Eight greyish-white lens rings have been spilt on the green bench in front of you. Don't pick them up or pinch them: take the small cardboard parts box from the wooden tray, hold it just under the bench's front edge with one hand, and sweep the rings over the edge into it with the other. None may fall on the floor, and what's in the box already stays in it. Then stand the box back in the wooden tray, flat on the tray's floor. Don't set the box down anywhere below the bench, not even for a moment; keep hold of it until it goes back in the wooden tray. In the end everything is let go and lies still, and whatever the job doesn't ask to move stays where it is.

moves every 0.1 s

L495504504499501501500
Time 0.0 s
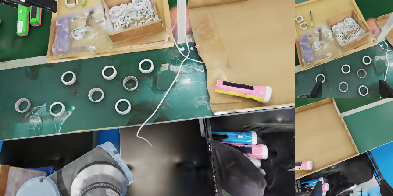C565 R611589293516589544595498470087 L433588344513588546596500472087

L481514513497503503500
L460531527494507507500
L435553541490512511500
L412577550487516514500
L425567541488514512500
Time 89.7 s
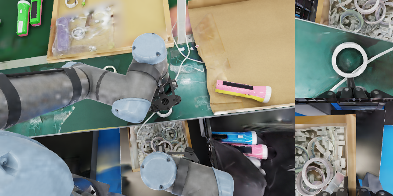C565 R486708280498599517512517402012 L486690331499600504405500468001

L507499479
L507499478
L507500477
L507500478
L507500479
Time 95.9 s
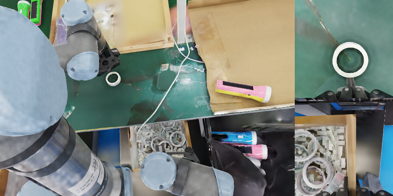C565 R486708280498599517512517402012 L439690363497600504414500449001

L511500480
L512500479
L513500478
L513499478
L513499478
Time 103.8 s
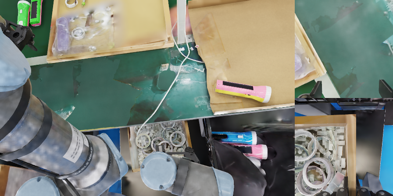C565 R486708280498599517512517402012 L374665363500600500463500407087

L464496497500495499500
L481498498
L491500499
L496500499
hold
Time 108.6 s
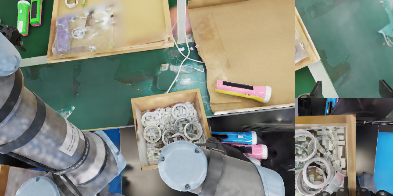C565 R499676277498599516513516402012 L367664362500600500466500406087

R497499524
R498499525500498500490
R497497524
R497495524
R497493523500498500490
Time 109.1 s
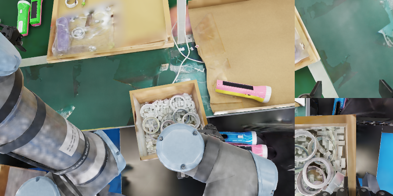C565 R498676285498599516515516402012 L367664362500600500466500406087

R497491523
R497491522
R495479538500496500490
R492468553500494500490
R492467554500494500490
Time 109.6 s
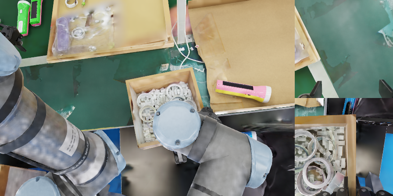C565 R497671295497599516518516403012 L367664362500600500466500406087

R493469549500494500490
R496478535500496500490
R498486522
R499493512
R499497506
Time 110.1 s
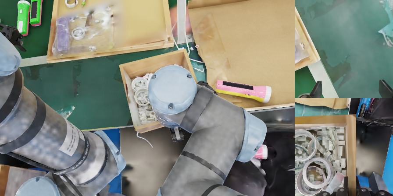C565 R495664305497599516522516404012 L367664362500600500466500406087

R500499502
hold
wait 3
R498499502
R491497510
R482493523
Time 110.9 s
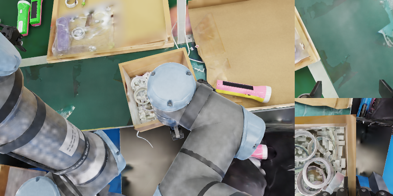C565 R495664306497599516522516404012 L367664362500600500466500406087

R470489539
R460486557
R451486573
R446487589
R443490602
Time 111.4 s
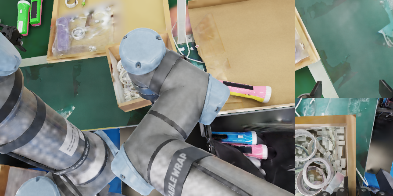C565 R482660324497599516522516404012 L367664362500600500466500406087

R445495613
R449502621500501500490
R463504595
R469509597
R475515599
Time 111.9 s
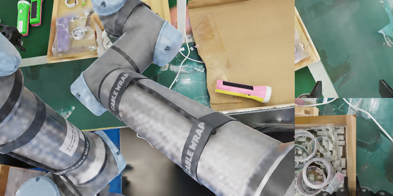C565 R468660356497599516521516404012 L367664362500600500466500406087

R479520606
R485526608
R492529604
R498531595
R503530581
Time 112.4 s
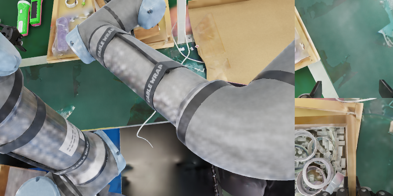C565 R464667386497599516521516404012 L367664362500600500466500406087

R506526565
R506520547
R505513530
R503508517
R502504509
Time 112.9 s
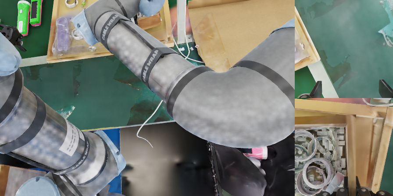C565 R466672400497599516521516404012 L367664362500600500466500406087

R501502504
R500501502
hold
hold
hold
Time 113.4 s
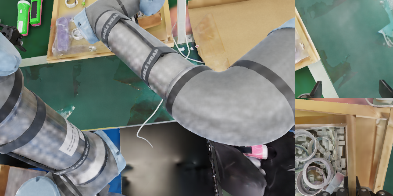C565 R466673401497599516521516404012 L367664362500600500466500406087

hold
R500503499
R500506499
R500508499
R499509499
R499510500
R499511500
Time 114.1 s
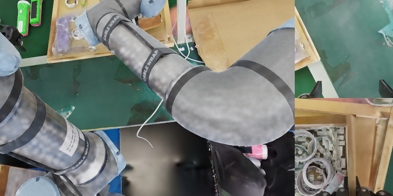C565 R466675401497599516521516404012 L367664362500600500466500406087

R499510500
R500510500
R500509500
R500508500
R500507500
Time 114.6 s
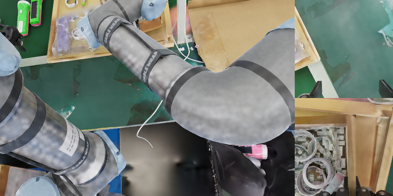C565 R466678401497599516521516404012 L367664362500600500466500406087

R500507500
R500506500
R500506500
R500506500
R500506500
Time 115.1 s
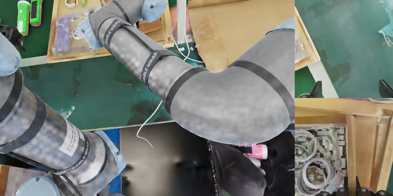C565 R466679401497599516521516404012 L367664362500600500466500406087

R500505500
R500505500
R500505500
R500505500
R500506500
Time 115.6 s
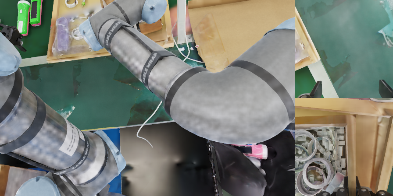C565 R466680401497599516521516404012 L367664362500600500466500406087

R500505500
R500504500
R500503500
R500502500
R500502500
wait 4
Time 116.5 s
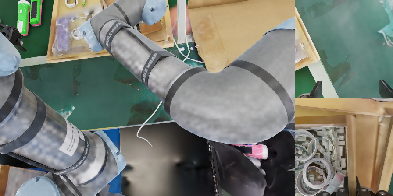C565 R466681401497599516521516404012 L367664362500600500466500406087

R500502499500501500516
R500502499500501500516
R500502499500501500516
R500502499499500500516
R500501499499500500509
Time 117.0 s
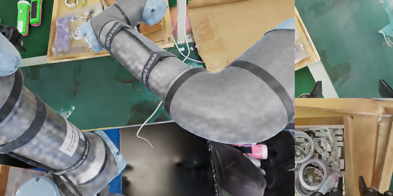C565 R466681401497599516520516404027 L367664362500600500466500406087

hold
hold
hold
hold
hold
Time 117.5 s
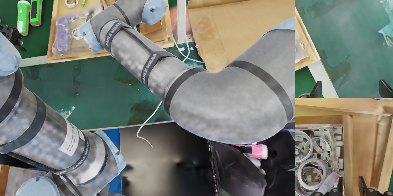C565 R466682401496599515521516403027 L367664362500600500466500406087

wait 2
R501480497
R501460494
R502436490501500500540
R502417488501500500540
R501431490501500500540
R501450493501500500540
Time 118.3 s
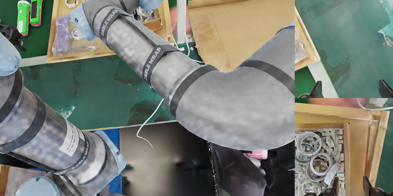C565 R466666398497599515521516403048 L367664362500600500466500406087

R500470495501500500540
R500483497501500500532
R499490499500500500520
R499494499500500500520
R499496500500500500508
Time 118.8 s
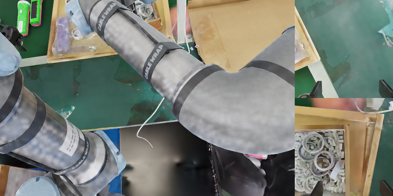C565 R467660397497599515521516403087 L367664362500600500466500406087

R499497500
hold
hold
hold
hold
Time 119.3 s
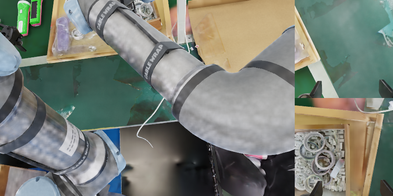C565 R466659397497599516521516403087 L367664362500600500466500406087

hold
hold
hold
hold
hold
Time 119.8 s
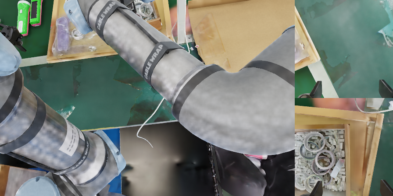C565 R466659397497599516521516403087 L367664362500600500466500406087

hold
hold
hold
hold
hold
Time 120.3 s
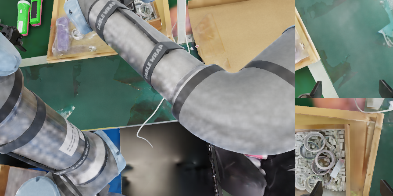C565 R466659397497599516521516403087 L367664362500600500466500406087

done
